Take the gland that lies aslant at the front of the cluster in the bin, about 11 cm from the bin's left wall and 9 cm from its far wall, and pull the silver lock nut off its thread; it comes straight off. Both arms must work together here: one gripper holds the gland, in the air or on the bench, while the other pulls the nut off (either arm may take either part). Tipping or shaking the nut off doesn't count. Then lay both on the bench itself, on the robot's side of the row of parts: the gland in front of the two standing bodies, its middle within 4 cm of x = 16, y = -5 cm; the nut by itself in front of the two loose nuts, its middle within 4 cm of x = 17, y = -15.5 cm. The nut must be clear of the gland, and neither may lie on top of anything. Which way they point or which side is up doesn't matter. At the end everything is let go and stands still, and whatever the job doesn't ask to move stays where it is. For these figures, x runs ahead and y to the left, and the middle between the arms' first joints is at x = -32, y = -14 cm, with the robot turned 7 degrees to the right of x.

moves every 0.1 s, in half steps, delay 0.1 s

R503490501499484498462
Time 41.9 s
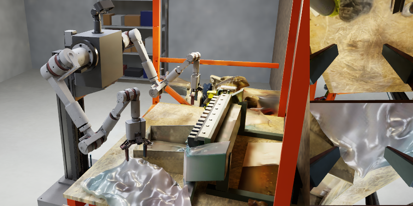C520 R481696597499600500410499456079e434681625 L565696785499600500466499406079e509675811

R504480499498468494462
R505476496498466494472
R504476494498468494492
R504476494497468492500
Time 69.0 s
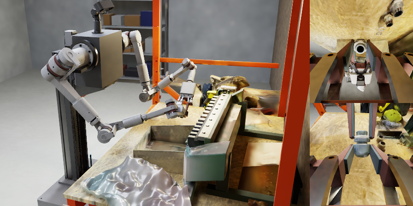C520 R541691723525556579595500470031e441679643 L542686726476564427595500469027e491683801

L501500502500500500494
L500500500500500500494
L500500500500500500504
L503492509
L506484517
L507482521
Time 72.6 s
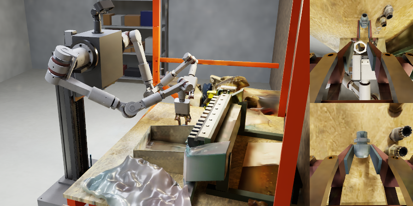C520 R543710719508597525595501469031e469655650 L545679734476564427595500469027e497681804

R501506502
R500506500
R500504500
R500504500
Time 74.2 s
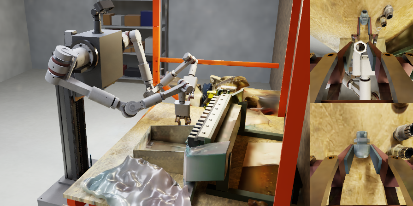C520 R543713719507597524595501470031e469655651 L545679734476564427595500469027e497681804

hold
R500500500500500500514
R500502500500500500513
R500500500500500500509
hold
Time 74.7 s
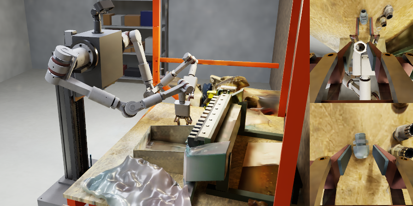C520 R544713719507597524595501470042e469655650 L545679734476564427595500469027e497681804

hold
hold
R497492492502500499500 L499506492506500498500
R495484485504500499500 L498514482511500496500
R493484481 L497516478513500495500
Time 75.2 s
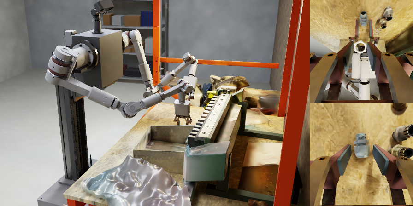C520 R543712719508597525595500470042e468655649 L545681734477567429595500469027e497681804

R493482481504502499500 L496514476513500495500
R496484482 L497512480511500496500
R496486482504500499500 L497512480511500496500
R494482483 L498514477513500495500
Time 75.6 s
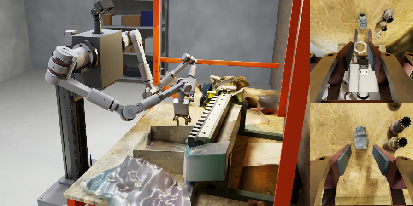C520 R542708715509596527595500470042e467658645 L544684729479574436595500470027e498680801

R493482481504500499500 L496514476513502495500
R495482480 L497516478511502496500
R496484482504500499500 L497512480511500496500
R497484484 L497512480511500496500
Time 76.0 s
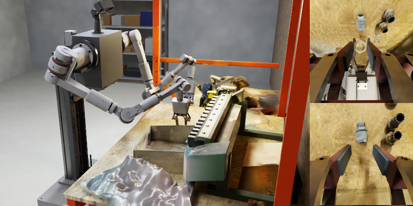C520 R541704711510595530595500470042e466659641 L544687725482581444595500470027e500679798

R495484480504500499500 L497514478511502496500
R493482481 L497516478514500497500
R493482481504502499500 L498514475513500495500
R497482484 L497512478511502496500
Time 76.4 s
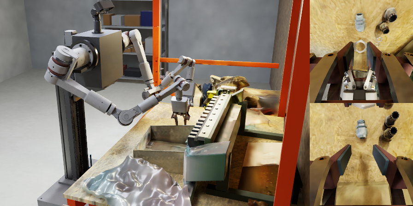C520 R539700707510594532595500470042e465660637 L544690720484586452595500470027e502677795

R496484482504500499500 L497512480511500496500
R494482483 L499514479513500495500e518488496
R493482481504500499500 L497516478513502495500e522486497
R495482480 L499516479513502495500
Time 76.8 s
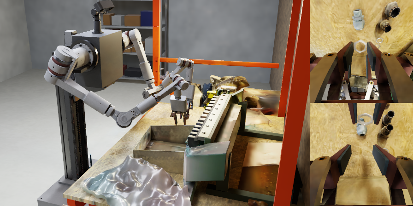C520 R538696704511593535595500470042e464661634 L543693715487591460595500470027e504675792

R496486482504500501500 L497512480511500496500
R495484485 L497512480511500496500
R493482481504500499500 L497514478513500495500
R495480480 L498514477513500495500e523482488
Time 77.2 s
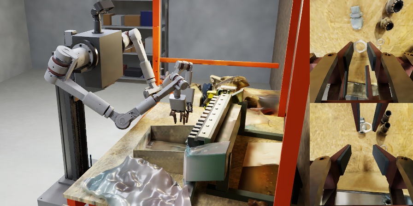C520 R537693700512592537595500470042e463662631 L543697711490595469595500470027e507673789

R495482480504500499500 L498514477512502498500e525480491
R497484484 L500512483511502496500
R494484483502502499500 L498512482511500496500
R494482483504502499500 L497514478513500495500
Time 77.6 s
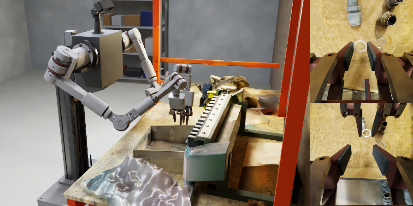C520 R536689696512591540595500470042e462662628 L543700707492597478595501469027e510669785

R496482482 L498514475513500495500
R493482481504500499500e493506498 L498514475513500495500
R494484483e492508501 L497512480511500496500
R495486487504500499500 L497514484509502497500e512484485
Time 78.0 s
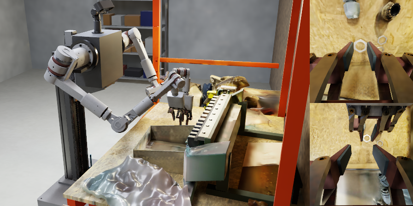C520 R534685692513590542595500470042e461663626 L542703702496599488595501470027e511666779

R497484486 L498516488508502497500e512486492
R497486484502500499500 L501514491508500497500
R498488488504500499500 L501514491506500498500
R497490491 L499512490506500498500
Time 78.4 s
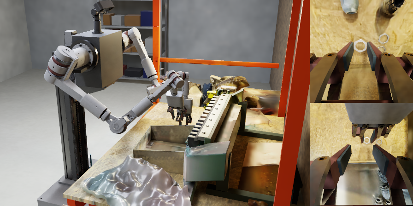C520 R534682689514589544595500470042e461663624 L542707699497600494595501469027e513664776

R496490489 L497512492
R497490491502500499500 L499510492504500499500
R497492492e496506508 L500510494506500498500
R497494492e497506510 L498508494
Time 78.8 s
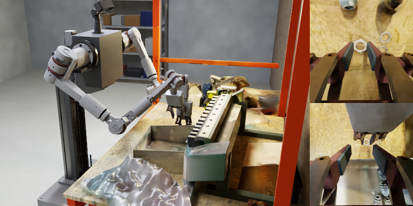C520 R533680687515588545595500470042e460663623 L542709698499600498595501470027e512663774

R499494496 L499506496502500499500
R499494496502500499500 L499506498
R499494496 L499508498
R498496494 L500508500
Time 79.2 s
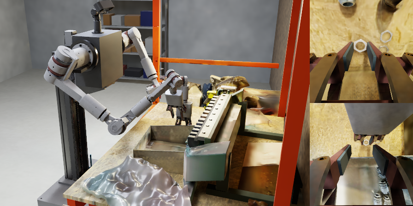C520 R533678686515588546595500470042e460664624 L542711697499600499595501470027e512662773

R498496494 L500506500
R499496496502500499500 L500506500
R499496496 L498506501
R499496496 L500504500
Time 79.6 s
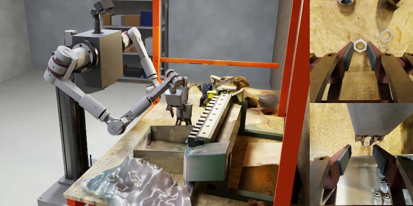C520 R532677685515587546595500470042e460664623 L542712697499600499595500470027e512662773

R499496498 L500504500
R499498498e498504511 L500506500
R499496496e498504511 L500506500
R499496498 L500504500
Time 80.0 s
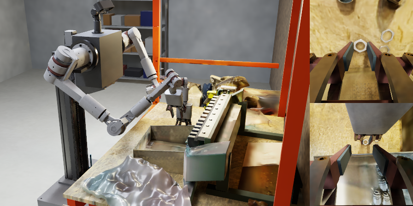C520 R532677684515587546595500469042e459664624 L542713696499600499595500470027e512662773

R499498498502500499500 L500504500
R499496496 L500504500
R499496496 L500504500
L500506500
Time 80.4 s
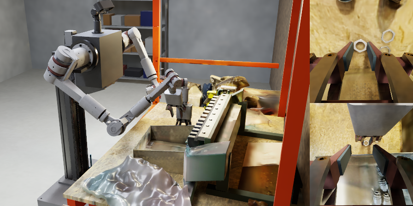C520 R532676684515587547595500470042e459664624 L542713696499600499595500470027e512663773

R499498498 L500504500
hold
hold
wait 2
L498500501500500500516
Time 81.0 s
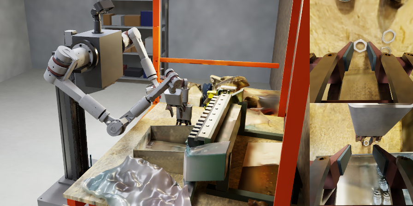C520 R532676684515587547595500470042e459664624 L542714696499600499595500470027e511663773

L501500502500500500516
L500500500500500500511
hold
hold
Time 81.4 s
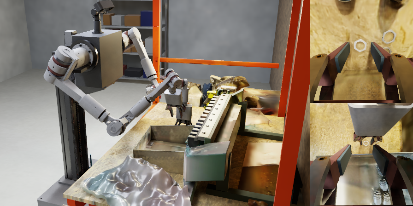C520 R532676684515587547595500470042e459664624 L542714697499600499595500470042e511663773

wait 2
L501490504
L503478508
L503474508
L502474506
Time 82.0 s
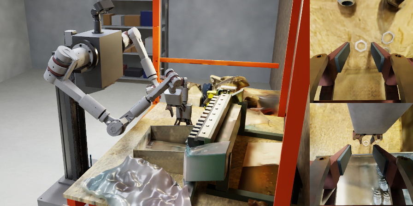C520 R532676684515587547595500470042e459664624 L542712698500600500595500469042e512663773

L502472506
L502474506
L502474506
L503474508
